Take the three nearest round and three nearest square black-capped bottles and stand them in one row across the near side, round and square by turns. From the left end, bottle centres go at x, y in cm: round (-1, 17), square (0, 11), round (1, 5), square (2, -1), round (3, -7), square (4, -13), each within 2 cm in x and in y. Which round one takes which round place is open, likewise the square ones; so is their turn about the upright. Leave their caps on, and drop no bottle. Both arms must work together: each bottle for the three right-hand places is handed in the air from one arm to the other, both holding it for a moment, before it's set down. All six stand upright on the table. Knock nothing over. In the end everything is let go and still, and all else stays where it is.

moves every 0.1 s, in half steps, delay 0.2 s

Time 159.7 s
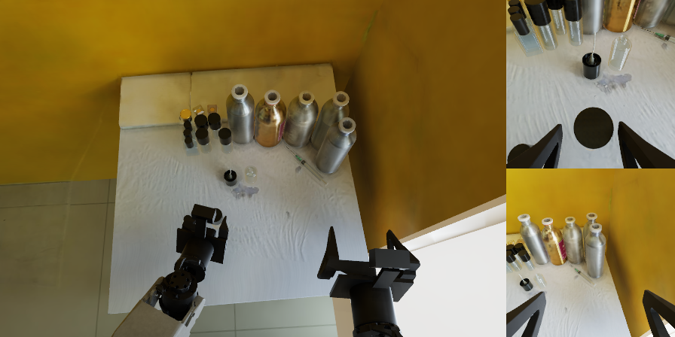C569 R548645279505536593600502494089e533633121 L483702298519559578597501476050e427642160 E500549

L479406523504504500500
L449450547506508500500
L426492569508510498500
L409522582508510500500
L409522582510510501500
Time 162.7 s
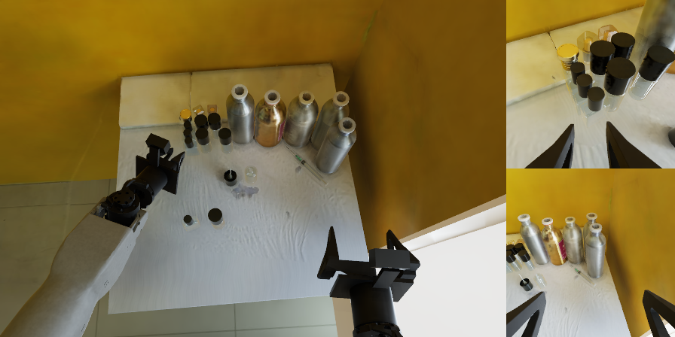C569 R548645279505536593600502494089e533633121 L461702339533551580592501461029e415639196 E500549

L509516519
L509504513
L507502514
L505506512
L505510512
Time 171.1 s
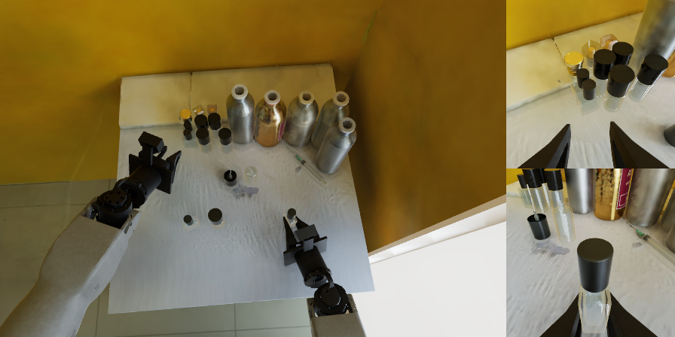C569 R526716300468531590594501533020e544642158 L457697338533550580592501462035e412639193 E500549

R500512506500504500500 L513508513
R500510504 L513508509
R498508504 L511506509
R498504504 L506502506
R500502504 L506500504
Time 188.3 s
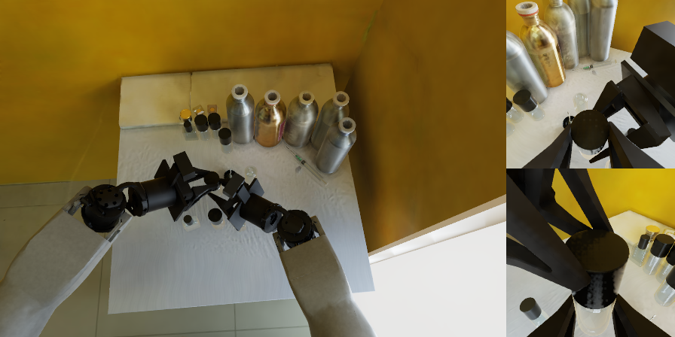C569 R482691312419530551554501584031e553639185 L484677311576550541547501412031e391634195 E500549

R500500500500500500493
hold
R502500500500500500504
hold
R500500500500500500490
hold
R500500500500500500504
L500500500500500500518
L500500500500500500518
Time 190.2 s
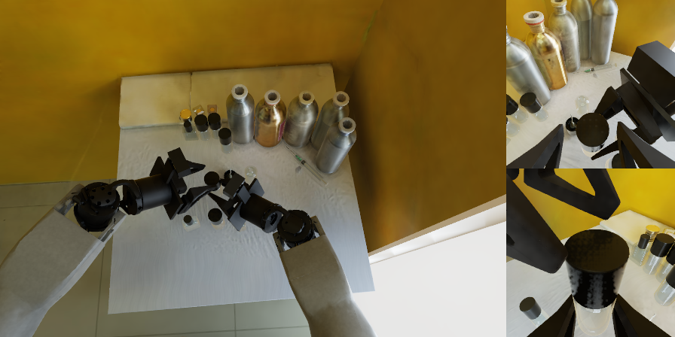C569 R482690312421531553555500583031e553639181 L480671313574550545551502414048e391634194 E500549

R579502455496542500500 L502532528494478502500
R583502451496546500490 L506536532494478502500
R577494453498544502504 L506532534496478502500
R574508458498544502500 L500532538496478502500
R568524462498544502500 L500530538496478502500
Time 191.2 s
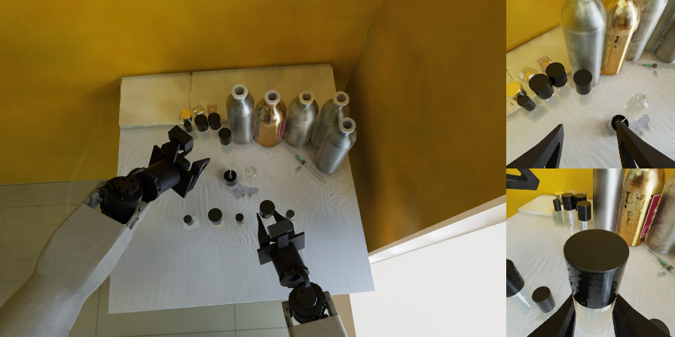C569 R512704299468531589594500534031e546641153 L476687331548559565580501440048e408638196 E500549

R499536510502504500500 L522524533
R498528508502504500500 L520518525
R496524504 L517516519
R494518504500502502500 L517512513
R498512506 L515512509
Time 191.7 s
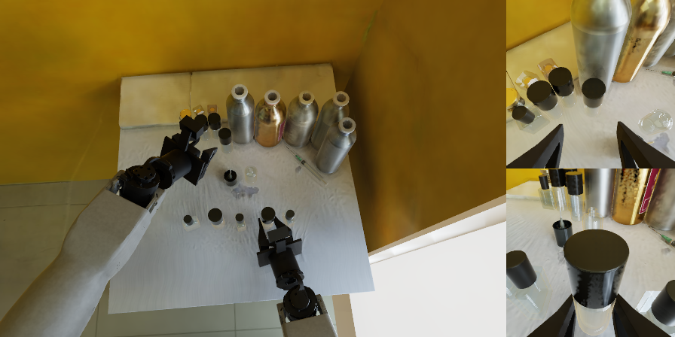C569 R512714299470531590595500531031e542642157 L479692339546559567582501443048e415637203 E500549

R496508506 L512508507
R498506504502502500500 L510508505
R500504502 L508506504
R500506500 L506504500
R498504500 L506502498
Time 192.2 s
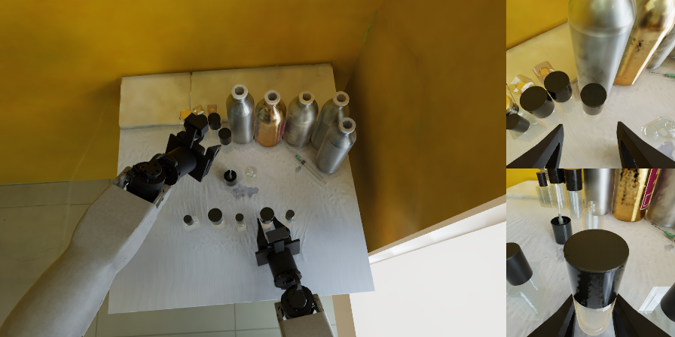C569 R512715300471529591595500530031e540642159 L480694341546559567582501443048e418637205 E500549

R498504500 L506502498
R498504498 L504502498
R498504498 L504502498
R498504498 L504502498
hold
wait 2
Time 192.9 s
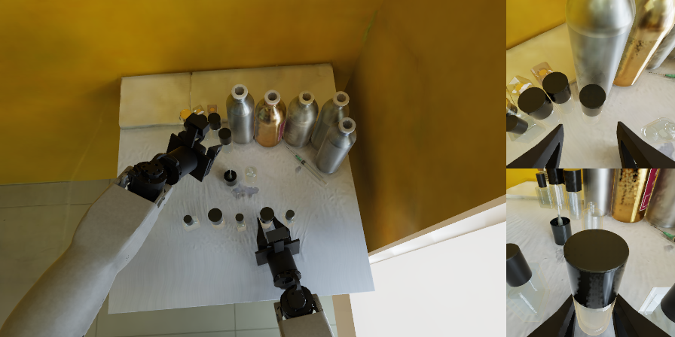C569 R512715300472529591596500530031e540642159 L481694341546559566582501442048e418637206 E500549

hold
R500502500498500500521 L511510511500500500495
R500502500498500500521 L519520521500500500495
R503492490502500500514 L526522529
R507486484 L526514532
R507488486 L515506523
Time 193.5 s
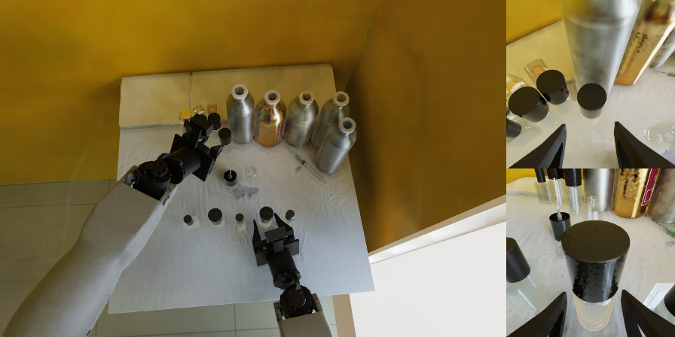C569 R512716300472531591595501530051e540642158 L483699343546559566582501442043e421636209 E500549

R511494479 L509502515
R513490479 L505502514
R513486481 L505508510
R511490483 L506506508
R509492485 L507502510
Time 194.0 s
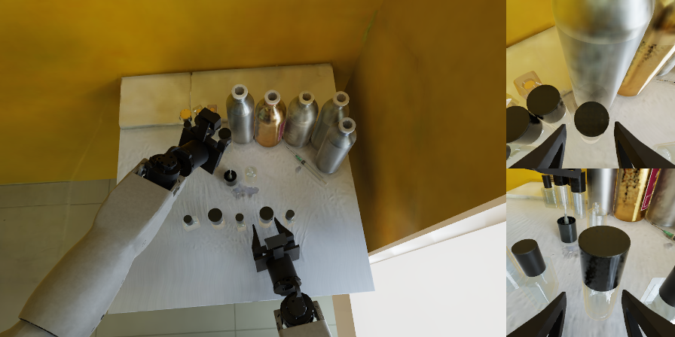C569 R511713296471529591595501530051e541642154 L486701347546559566582501443043e425634214 E500549

R509492487 L507500510
R509490487 L504502508
R511490487 L504502508
R510494491 L502502506
R510498497 L502498504
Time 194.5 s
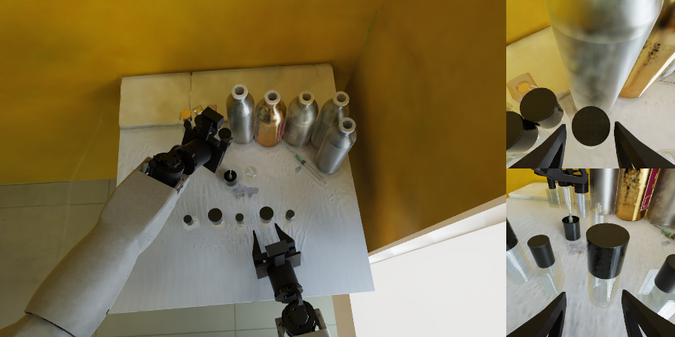C569 R512712292470529591595500531051e542641150 L487702349546559566582501443043e427633216 E500549

R508496502 L500496502
R508496504
R508496504
R508496504
R508496504
R504496502
hold
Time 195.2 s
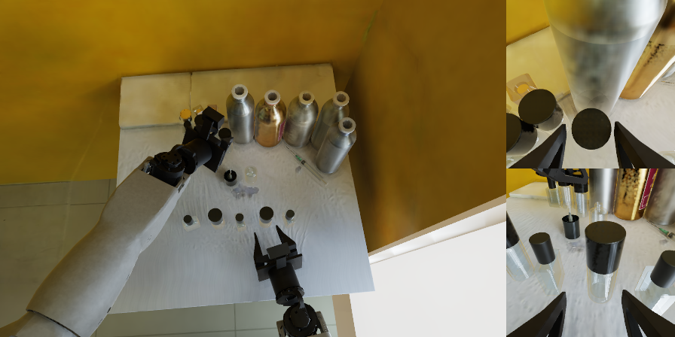C569 R513712292471530591595500531051e543641149 L487702349546559566582501443043e428633216 E500549

hold
hold
hold
R502490496 L500500502500500500482
R502480492 L500500502500500500482
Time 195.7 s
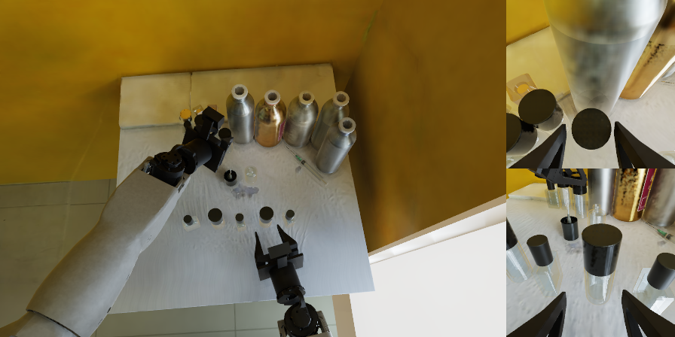C569 R513711292471529591595500531051e543641149 L487702349546559566582501443043e428633216 E500549

R503476490 L496500502500498500492
R505478486 L492498502500498500494
R507478486 L483488487500500500494
R507478484 L478476473500500500494
R509482481 L457468452502498500504
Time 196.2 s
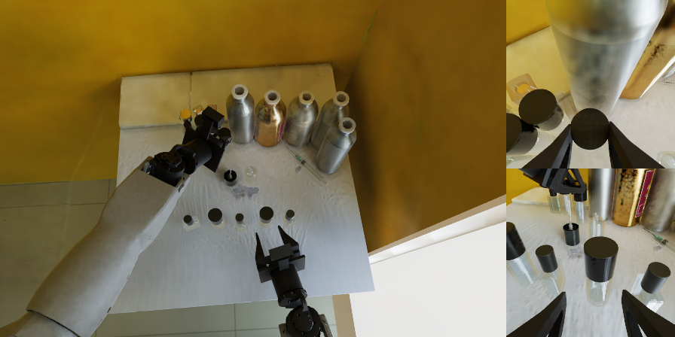C569 R514706290471529591595500531051e545640145 L488701348546559566582501443031e425634214 E500549

R509482481 L434474434
R511484479 L419486423498492500500
R511486479 L413498419498488500500
R511488477 L420500413498488500500
R511488477 L430500404498490498500
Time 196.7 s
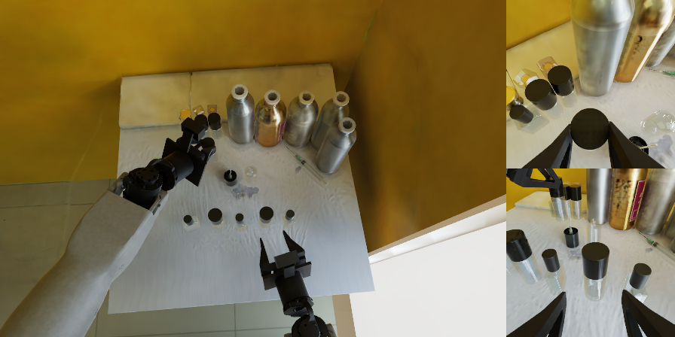C569 R516701286471529591595500530051e547638139 L474693335543559569584502446031e414638197 E500549

R510488475 L442498397498490498500
R510490475 L448498397500490500500
R507496486 L471500428
R507496486 L474500429498494498500
R507490482 L465494424500492498500
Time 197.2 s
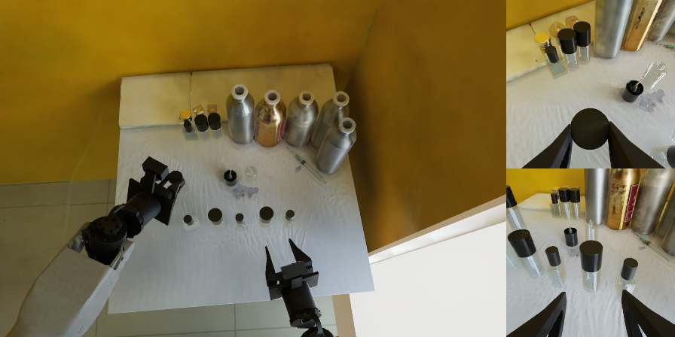C569 R519698281471529591595500530051e549637133 L461693312537559572588502453031e404640174 E500549

R511486479 L465498426502492498500
R512492473 L471530426496494500500e497492426
R511492475 L481540451496494500500e509496453
R509490479 L488534475
R503494488 L497526490502496498500
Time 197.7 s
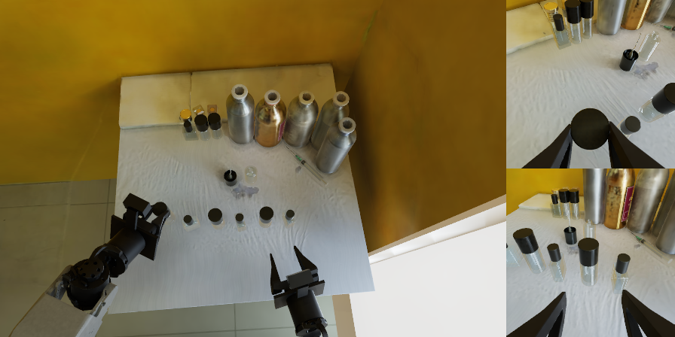C569 R521696277472529591596500530051e551635130 L453695298533560573591501458031e400638159 E500549

R500498494 L498524496
L500522496
L500518500
L500514500
L502512500
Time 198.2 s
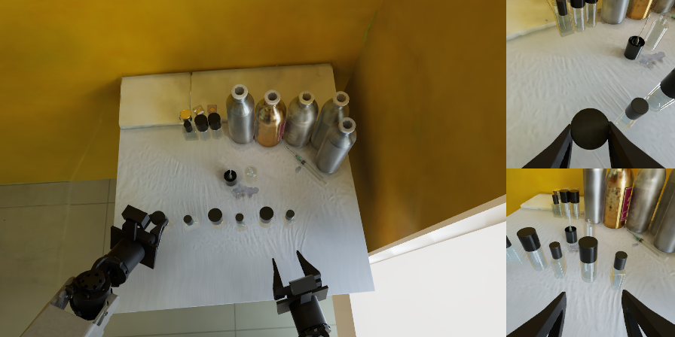C569 R522695275471529591595500530051e552634127 L452701296531559574592501460031e402638156 E500549

L502506502
L504502502
hold
hold
hold
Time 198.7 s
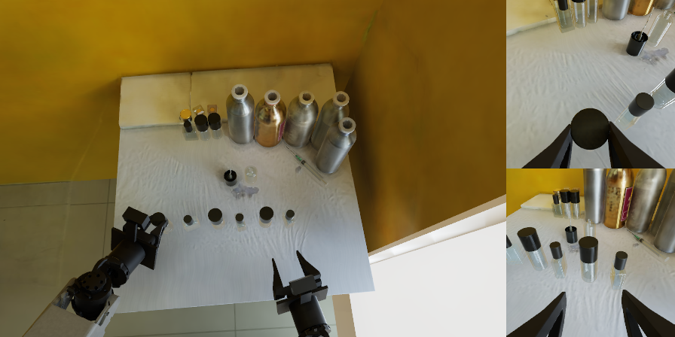C569 R522695275471529591595500530051e552634127 L452702296531559575592501461031e402639156 E500549

hold
hold
L500500498500498500519
L500500498500498500519
L500500498500500500513
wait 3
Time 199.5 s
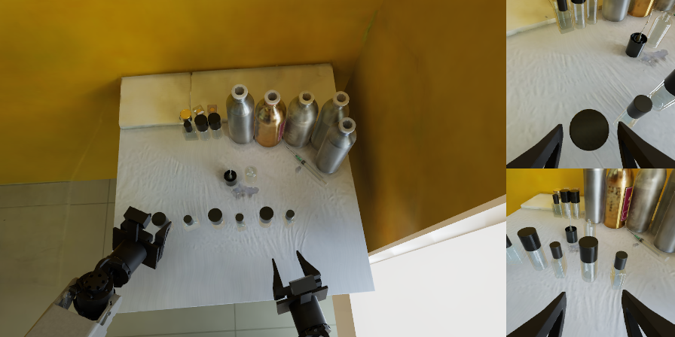C569 R522695275471529591595500530051e552634127 L452702296531559575592501461049e402638155 E500549

hold
L496478494
L493458486
L490436471
L478428461
L473430454
L477438449
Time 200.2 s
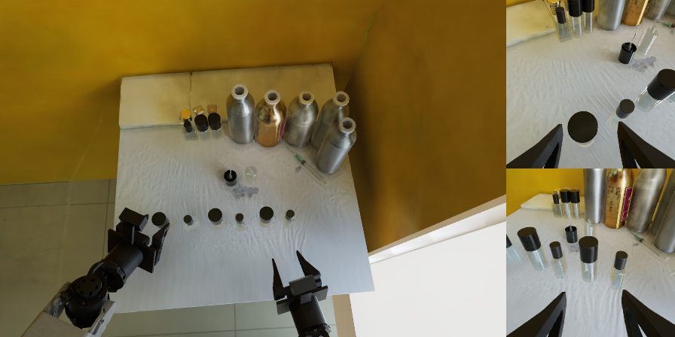C569 R522695275471529591595500530051e552634127 L452691292532558575592501460049e400637150 E500549

L481454457
L486464465
L493482480
L496494492
hold
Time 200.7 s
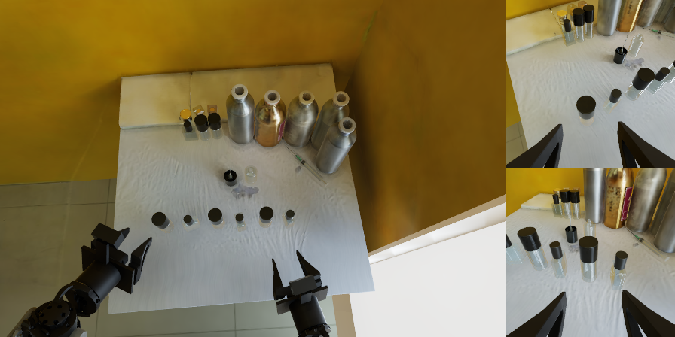C569 R522695275471529591595500530051e552634127 L448679283532558575592501460049e395633141 E500549

hold
hold
hold
hold
hold
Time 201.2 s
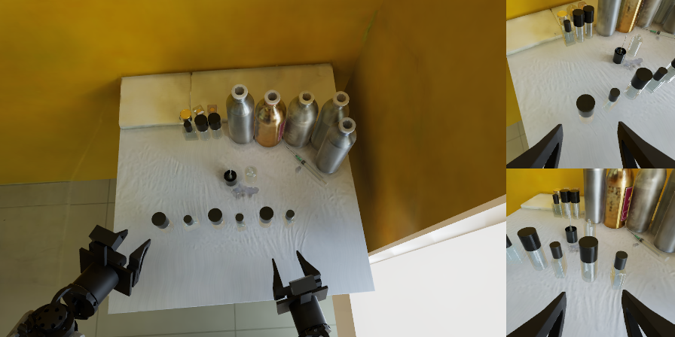C569 R522695275471529591595500530051e552634127 L448679282532558575592501460049e394633140 E500549

hold
hold
hold
hold
hold
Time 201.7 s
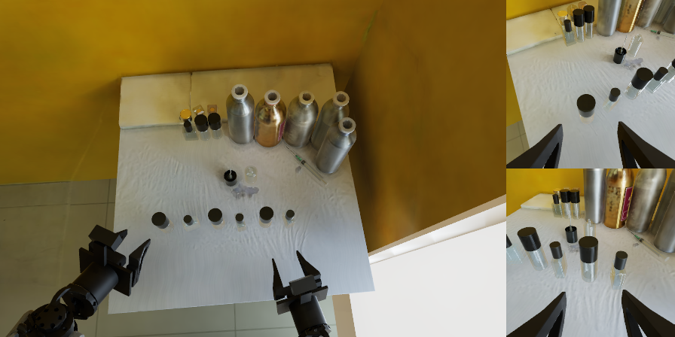C569 R522695275471529591595500530051e552634127 L448679282532558575592501460049e394633140 E500549

hold
hold
hold
hold
hold
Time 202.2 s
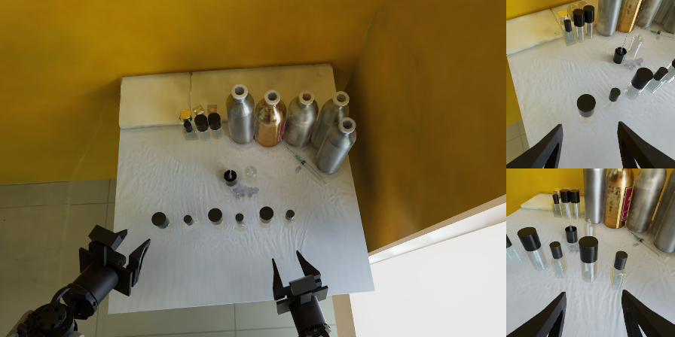C569 R522695275471529591595500530051e552634127 L448679282532558575592501460049e394633140 E500549

done
